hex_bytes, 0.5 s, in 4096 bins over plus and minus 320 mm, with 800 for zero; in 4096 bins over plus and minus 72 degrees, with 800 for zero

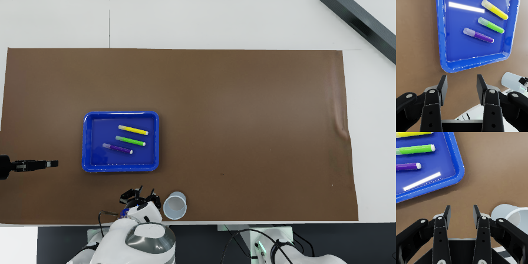R -175 738 -147, 1 95 32, 96 8 -28, 42. L -503 693 -43, 57 82 3, 82 -57 2, 44. Camera 870, 2 99 10, 100 -3 0

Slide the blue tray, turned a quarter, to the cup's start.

79D6BF88A883884B4A86A8008028007FF8077FF7E7
